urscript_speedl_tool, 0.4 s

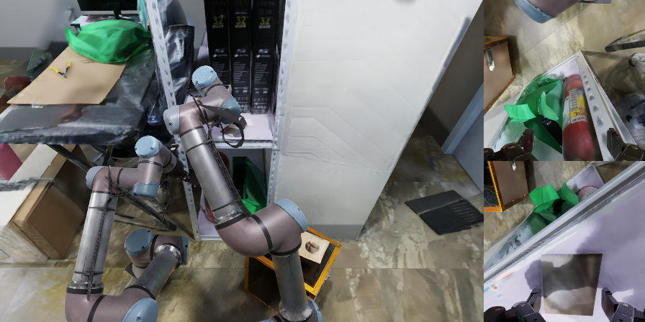R -29 703 929, 29 88 37, -79 1 61, 74. L -220 872 786, 26 90 36, -82 0 57, 87. Camera 1472, 0 70 72, 100 0 0

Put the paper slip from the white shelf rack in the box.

speedl(in_tool([-0.001, 0.000, 0.000, 0.00, 0.00, 0.00]), a=5) # right
rq_move(41) # right
speedl(in_tool([0.000, 0.000, 0.000, 0.00, 0.00, 0.00]), a=5) # left
rq_move(0) # left
